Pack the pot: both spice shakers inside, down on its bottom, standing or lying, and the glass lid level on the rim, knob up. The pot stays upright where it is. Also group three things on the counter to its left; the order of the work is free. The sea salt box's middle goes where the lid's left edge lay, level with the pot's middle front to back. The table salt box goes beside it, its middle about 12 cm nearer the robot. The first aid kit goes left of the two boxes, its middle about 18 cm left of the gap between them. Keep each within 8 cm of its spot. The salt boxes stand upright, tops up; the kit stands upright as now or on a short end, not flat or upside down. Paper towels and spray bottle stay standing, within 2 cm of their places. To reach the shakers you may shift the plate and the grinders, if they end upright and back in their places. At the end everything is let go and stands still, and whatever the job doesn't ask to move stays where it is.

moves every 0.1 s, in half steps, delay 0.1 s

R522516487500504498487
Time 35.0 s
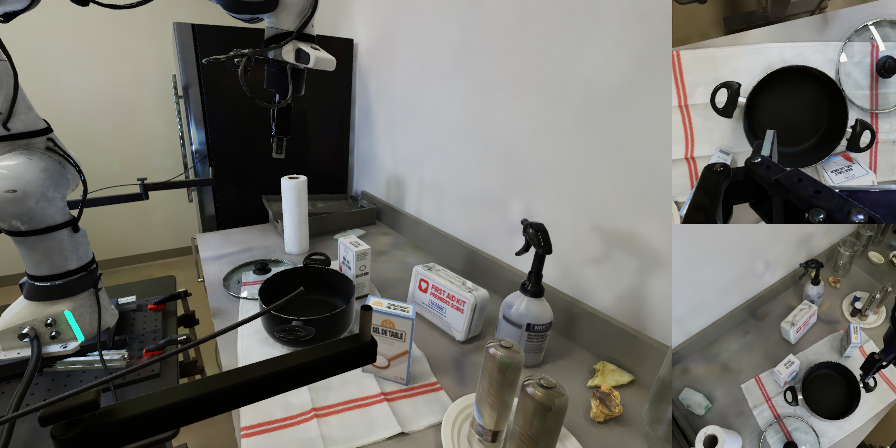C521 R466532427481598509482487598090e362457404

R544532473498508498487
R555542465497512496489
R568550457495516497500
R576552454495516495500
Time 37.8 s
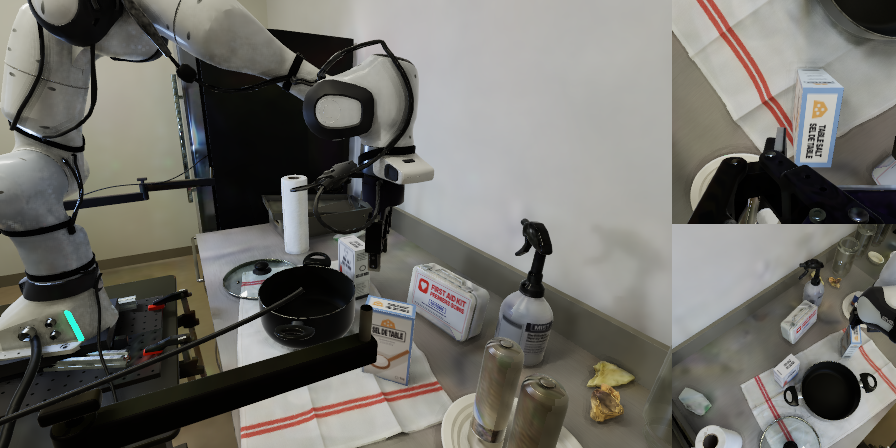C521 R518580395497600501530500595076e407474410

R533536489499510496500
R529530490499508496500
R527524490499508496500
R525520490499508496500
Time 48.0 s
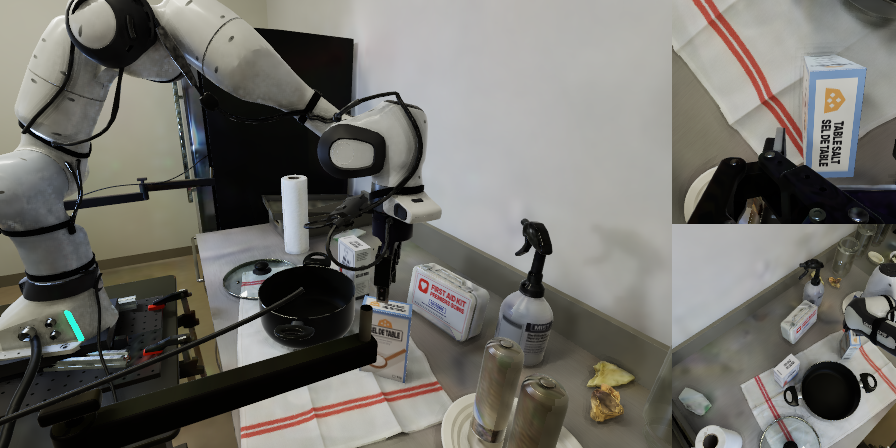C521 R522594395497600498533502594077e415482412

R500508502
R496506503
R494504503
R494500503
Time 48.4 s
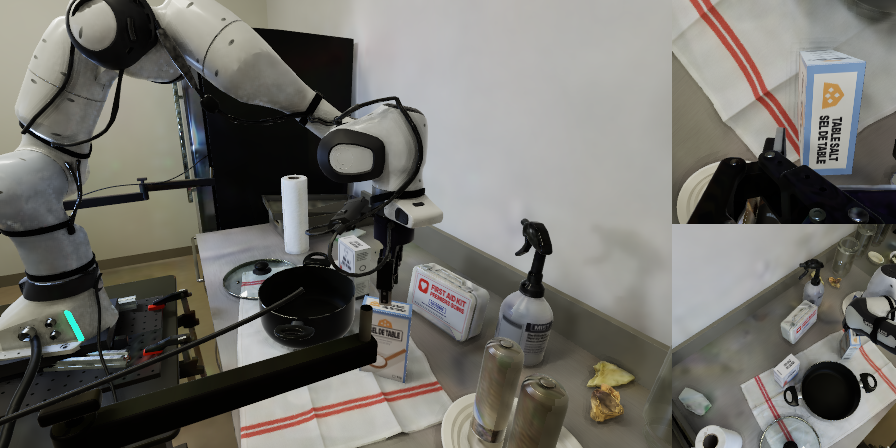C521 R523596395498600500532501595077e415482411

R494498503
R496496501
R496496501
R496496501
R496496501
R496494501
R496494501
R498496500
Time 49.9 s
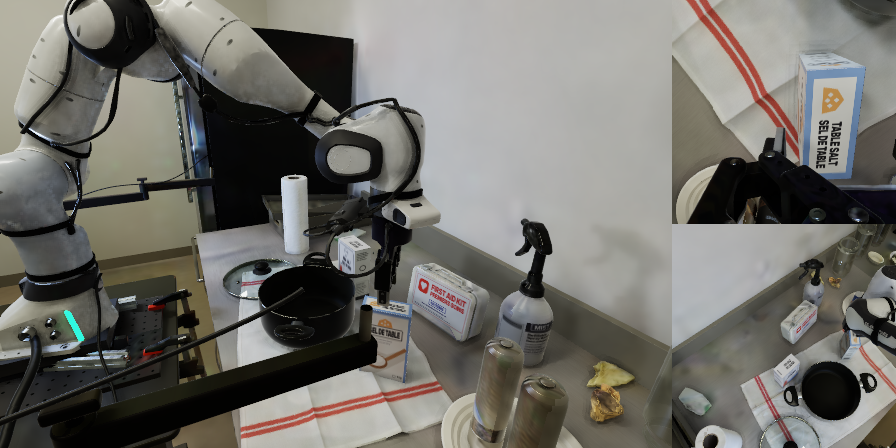C521 R522597395499600500532500595077e415482411

R508590497
R510588499
R512580498
R514554498
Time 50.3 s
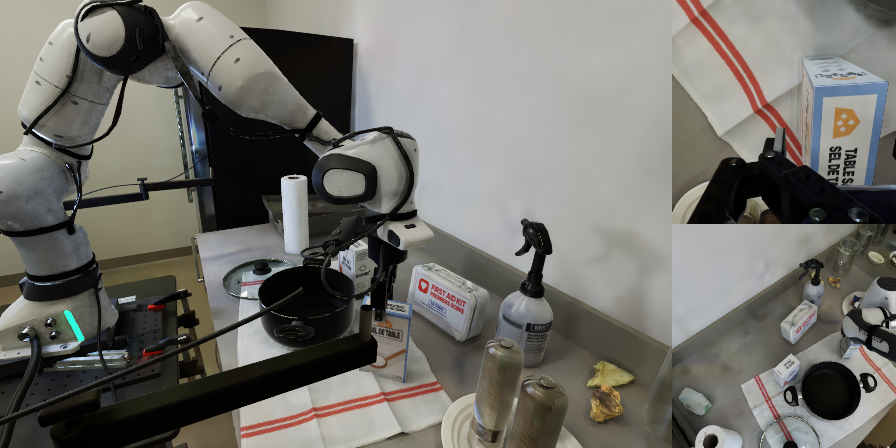C521 R521608395499600499533501594077e418485412

R514532496
R514516496502502500460
R516508498502502500460
R516508498502500500460
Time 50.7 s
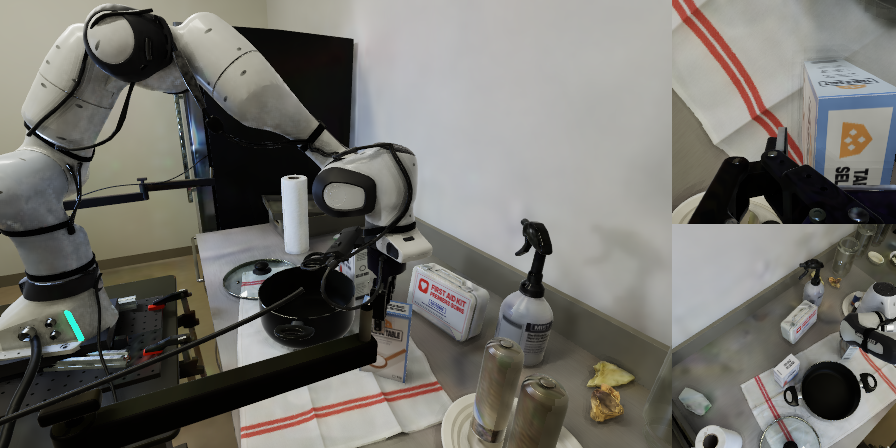C521 R520611395499600499534501594065e419487412

R516508498502500500460
R516508498500500500460
R514510496500500500460
R512510496500500500460
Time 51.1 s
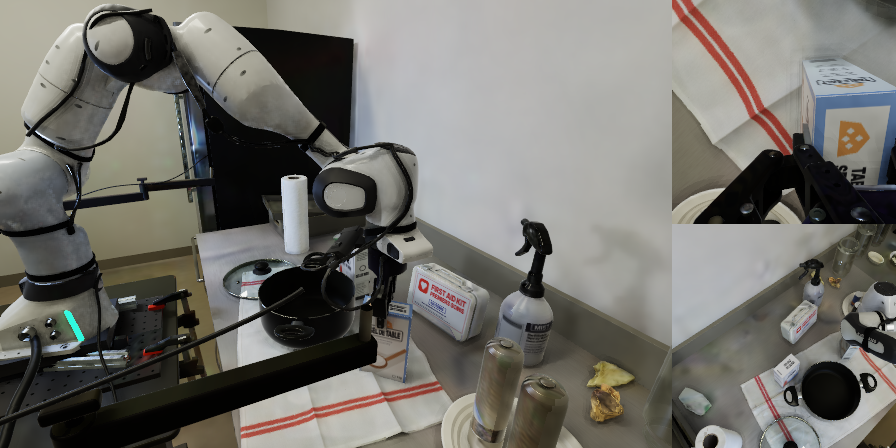C521 R521611395499600500534501594040e419487412

R512510496500500500460
R512502496500500500461
R512492496
R512478496
R512466496
R512450496
R510434497
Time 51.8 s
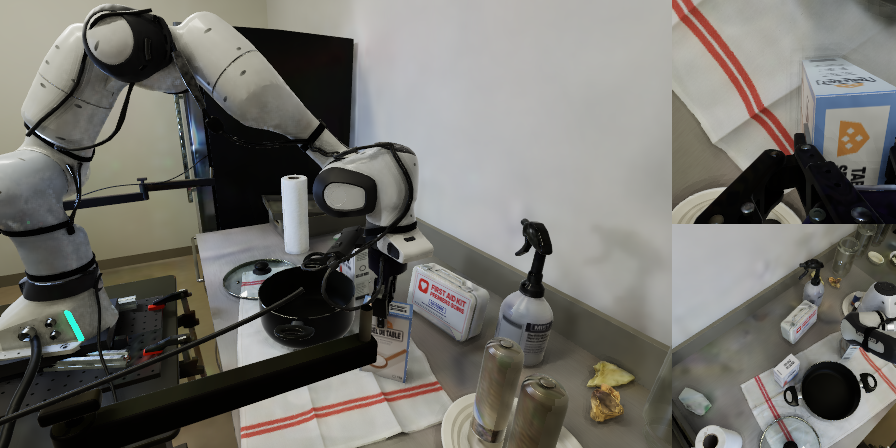C521 R521610395499600500534500594039e419487412

R508424499
R504418497
R499426496
R497436494
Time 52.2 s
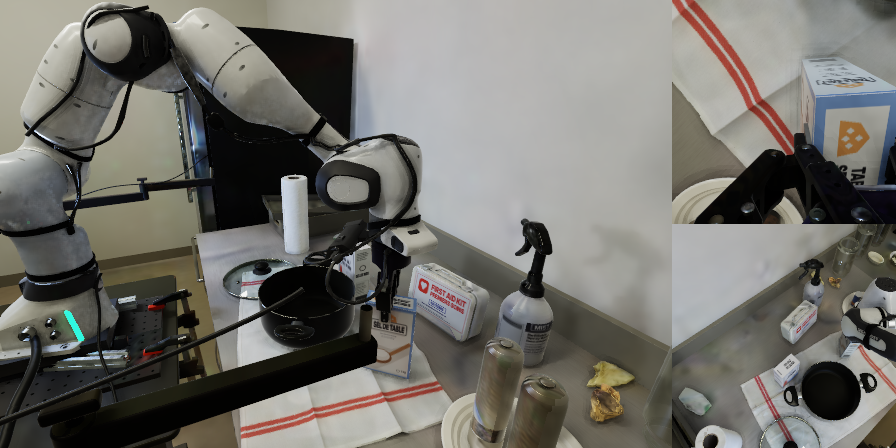C521 R523606396500600501534499594039e419486411

R495448493
R495456493
R495458493
R495458493
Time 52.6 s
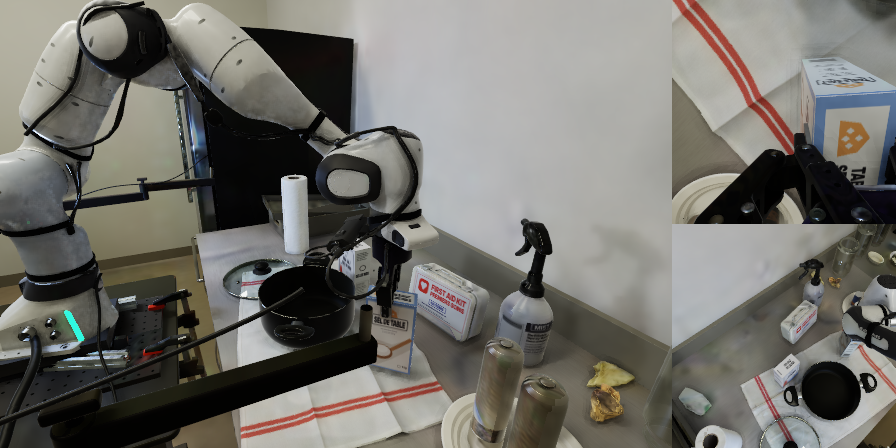C521 R523604395500600501534499594039e418485411

R497460494
R497468496
R498482500
R498498502
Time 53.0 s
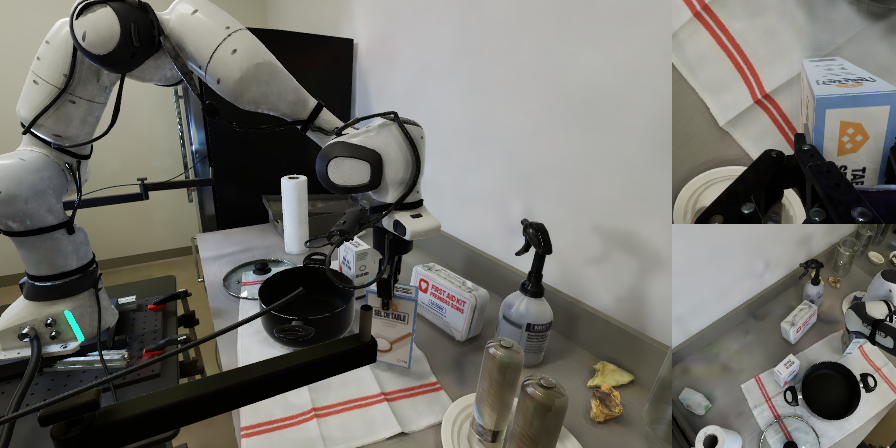C521 R523598394499600501533500594039e416483411

R498508502
R498512502
R498512500
R500512498
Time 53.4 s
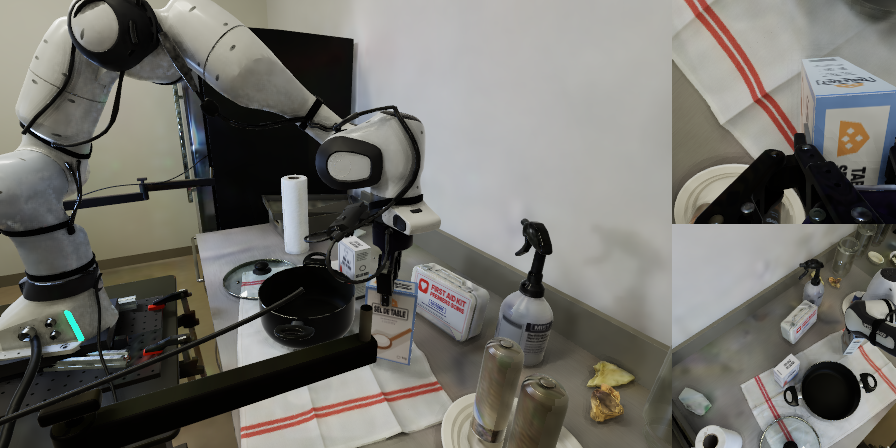C521 R522598395499600500533500594039e416483411

R501510496
R504506497
R504502497
R506500499
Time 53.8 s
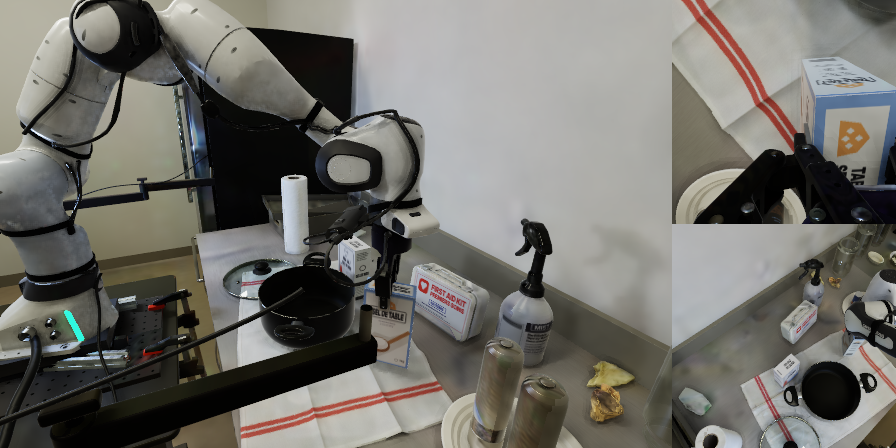C521 R522600395498600500534501594039e416483411

R506498501
R506498501
R506498501
R504500499
hold
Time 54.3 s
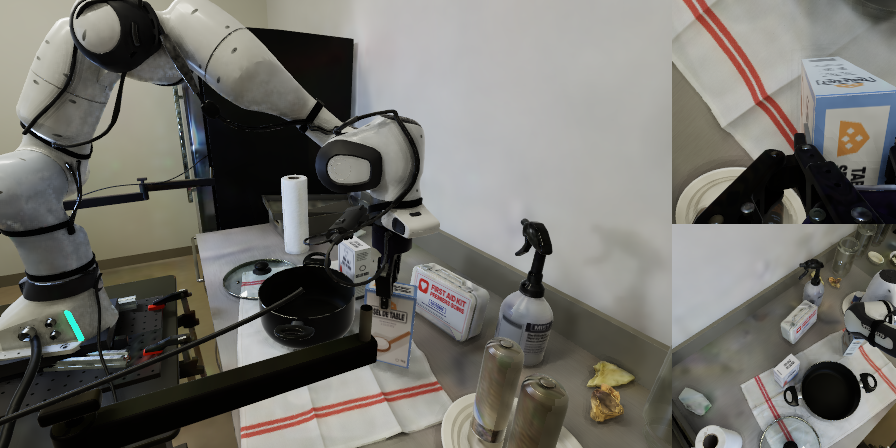C521 R522599395499600500534501594039e416483411

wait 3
R488464514500496500490
R476428526500492500490
R456390547500488500490
R435362562502484502490
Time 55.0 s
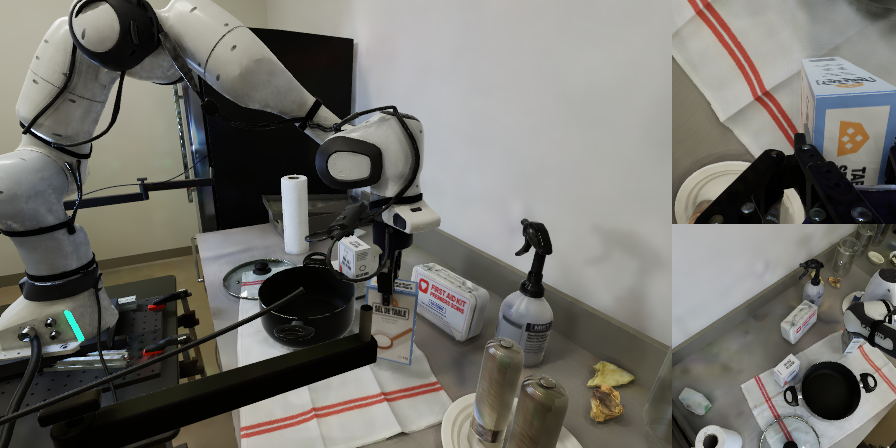C521 R523595397501600498531502595039e413480412

R431388553503488504490
R414394559503486504490
R402402563503484506490
R399418568503482506490
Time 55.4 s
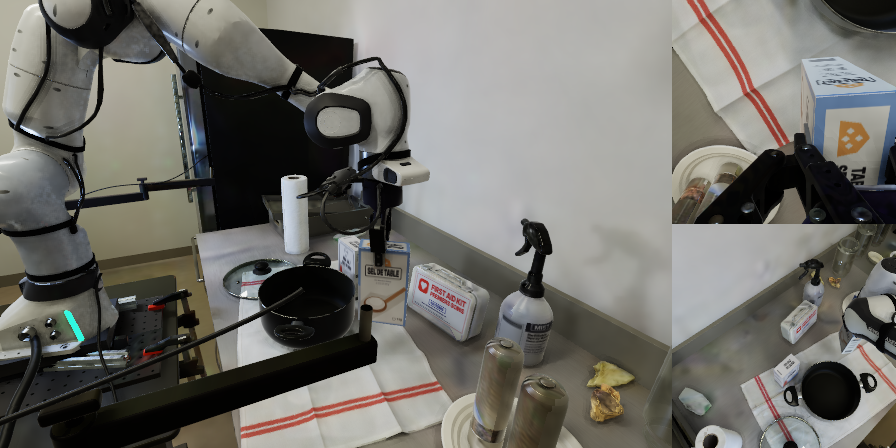C521 R517578405501600498524501597039e403472413

R400426572503482506490
R402436571503484504490
R421454552503488504490
R421460552503488504490
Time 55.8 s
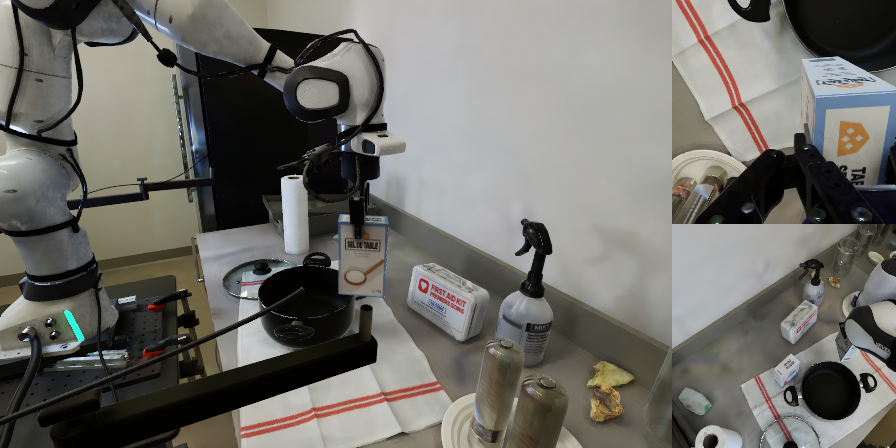C521 R507570415501600499516501599039e393466412

R421464554501486504490
R414462563501484504490
R427466553501488504490
R423464556500486502490
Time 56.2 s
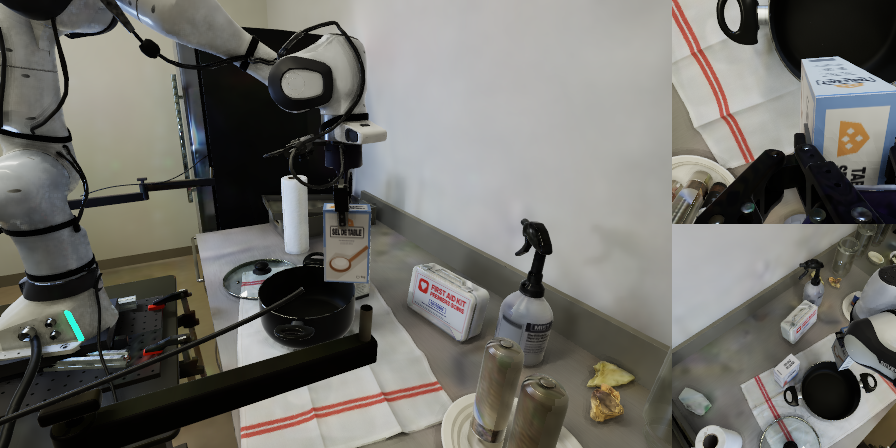C521 R499566423500600499510501600039e386463412

R421466556500486502490
R414466563500484502490
R427470551500486502490
R425472554500486502490
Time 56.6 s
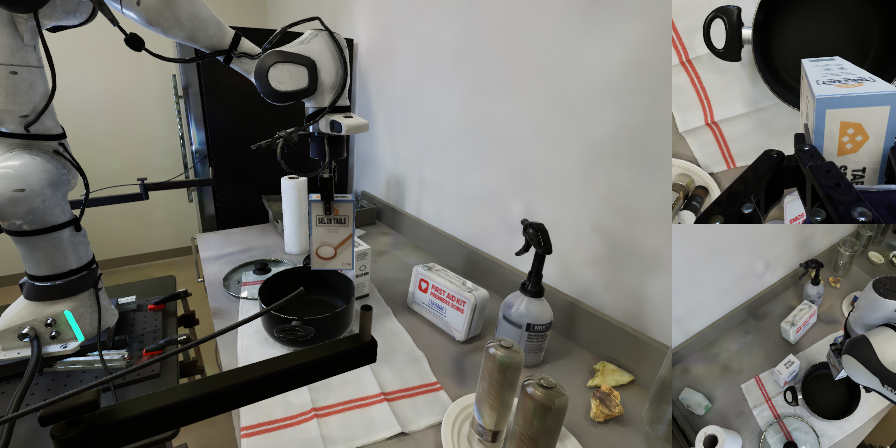C521 R491564432500600499503501600039e379460411

R421472556500484502490
R416472563500484502490
R429476549500486502490
R427476551500486502490
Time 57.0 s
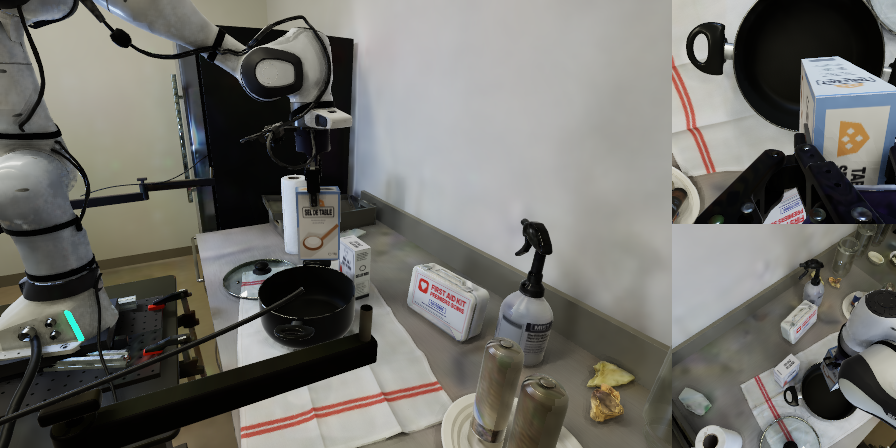C521 R482562440500600500496500600039e373459410

R425476554500484502490
R418476561498484502490
R430478549498486502490
R429480551498486502490
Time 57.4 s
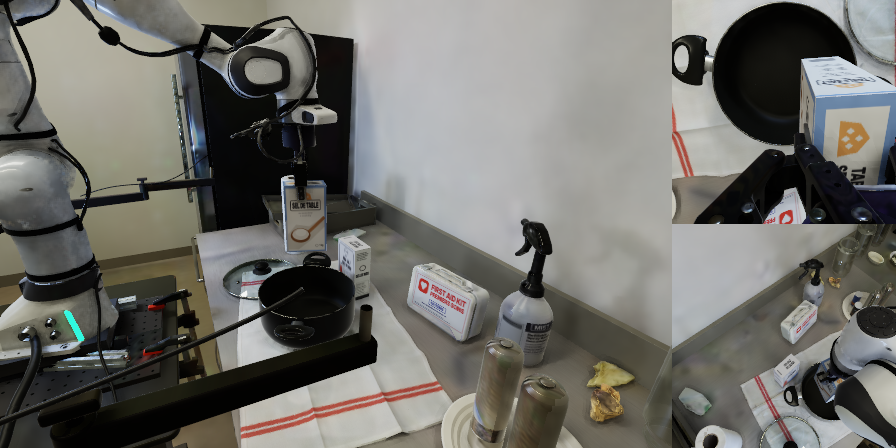C521 R474561449500600500488500599039e368458409

R427480551500484500490
R421482556500484500490
R434482544500486500490
R430484549500486500490
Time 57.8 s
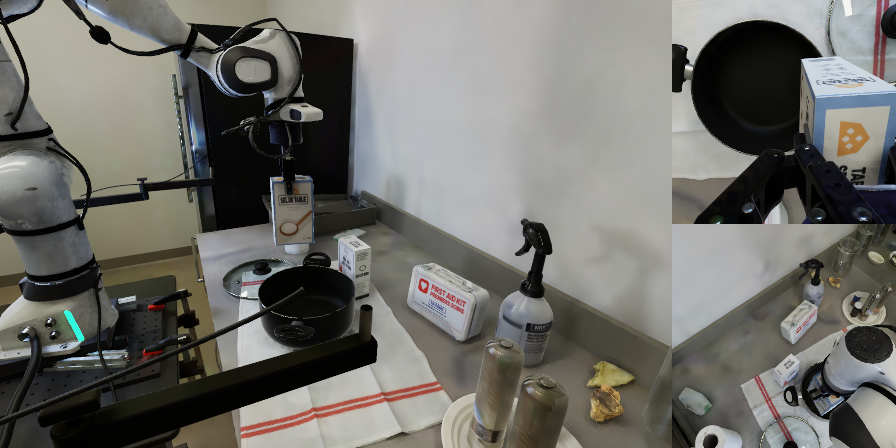C521 R466560457500600500481500598039e363457408

R429484553500486500490
R424486562500484500490
R437486550500486500490
R435488552500486500490
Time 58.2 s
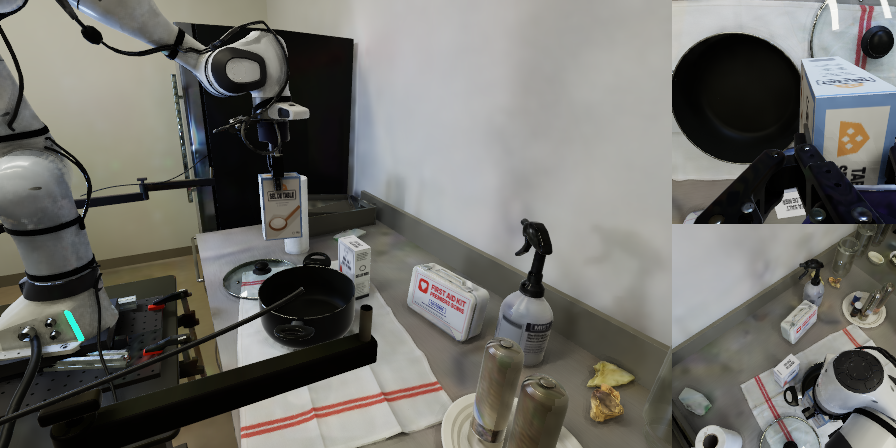C521 R457560466500600499474501596039e360457407

R433490554500486502490
R426492562502484502490
R437490550502488502490
R433492554502488502490
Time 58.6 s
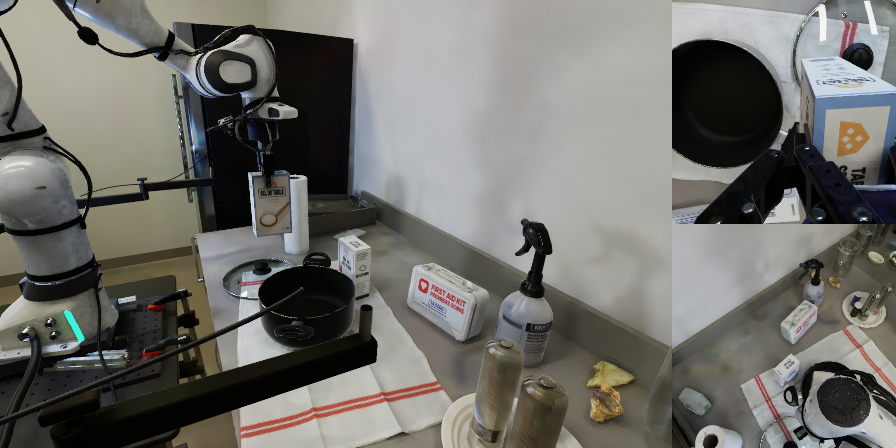C521 R449561473500600498466502594039e358457407

R432492559504486501490
R425496568504484501490
R438494556504488501490
R438498558504488501490
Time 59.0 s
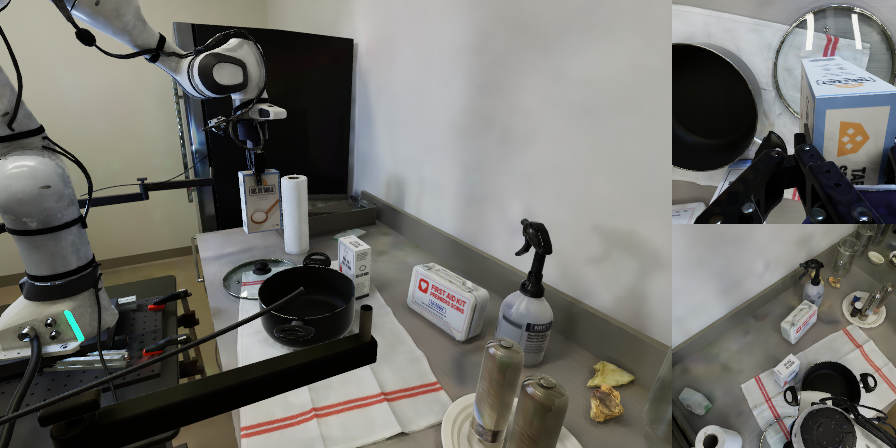C521 R441562481500600497459503591039e357457407

R436500560506488501490
R431504569506486501490
R442502557506490501490
R440506560504490501490
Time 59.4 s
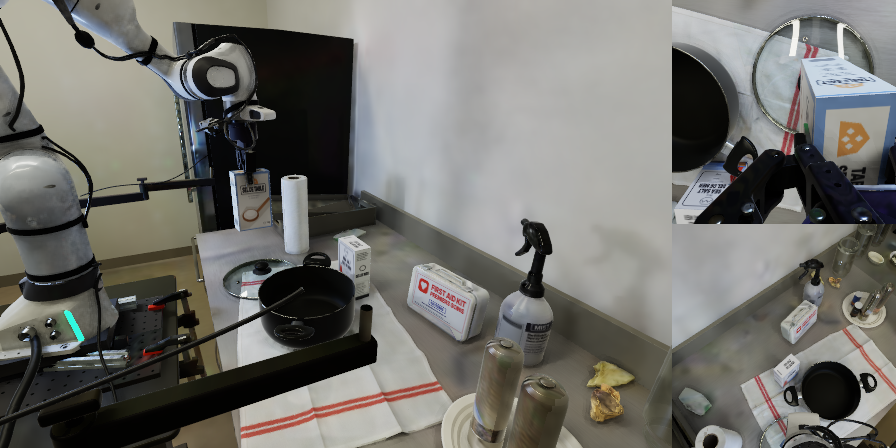C521 R432563489500600497453503588039e356457408

R440512562504488501490
R436518570505486503490
R448516560505490503490
R447526563505490503490
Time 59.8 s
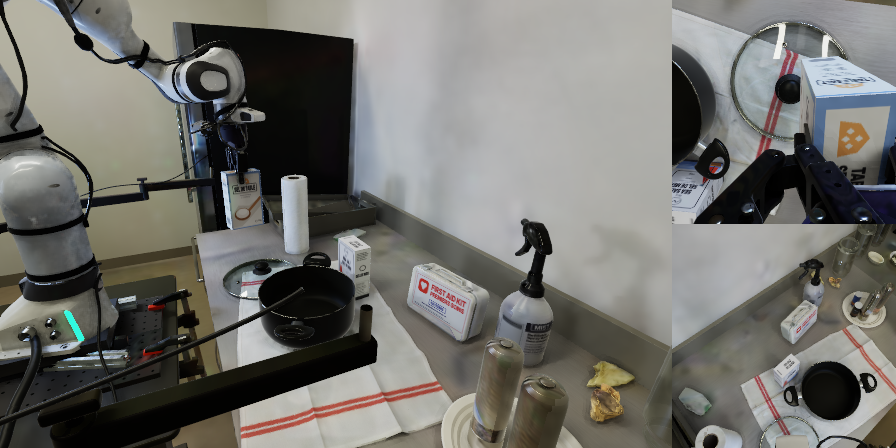C521 R424565497501600497448503585039e356457409

R447532563505490503490
R442540569505488503490
R450532558505490503490
R453542554503490504490
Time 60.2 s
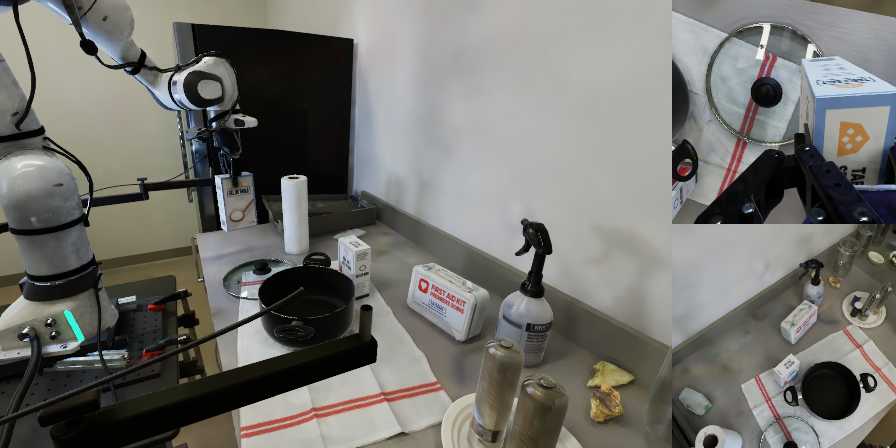C521 R417571504502600498443503582039e358457413

R457554551503490504490
R457566551503488504490
R466554542503490504490
R471562535503490504490
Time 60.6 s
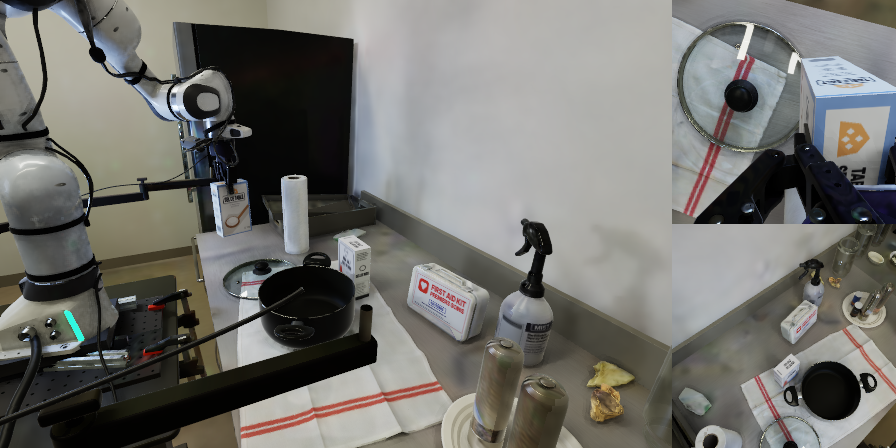C521 R411579510501600499438501578039e361458418

R478570530502490502490
R480580529502488500490
R485564522500490500490
R487570518500492500490
